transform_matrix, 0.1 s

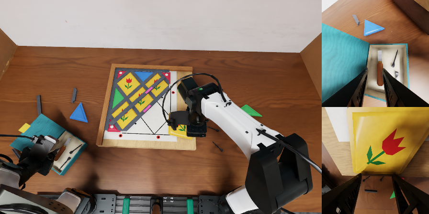R 275 -140 91, -2 -8 -100, 100 -3 -2, 64. L 187 401 70, 66 -8 -75, -41 -87 -26, 29. Camera 48 -1 751, 43 -1 -90, 1 -100 2
right matrix: 0.033 0.999 -0.023 0.275 0.996 -0.035 -0.083 -0.140 -0.083 -0.020 -0.996 0.091; gripper: 0.064
left matrix: 0.636 -0.407 0.655 0.187 -0.478 -0.875 -0.080 0.401 0.606 -0.262 -0.751 0.070; gripper: 0.029

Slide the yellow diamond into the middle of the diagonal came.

right matrix: 0.028 0.999 -0.020 0.275 0.996 -0.030 -0.080 -0.140 -0.081 -0.018 -0.997 0.091; gripper: 0.065
left matrix: 0.632 -0.407 0.659 0.187 -0.484 -0.872 -0.074 0.401 0.605 -0.273 -0.748 0.073; gripper: 0.028
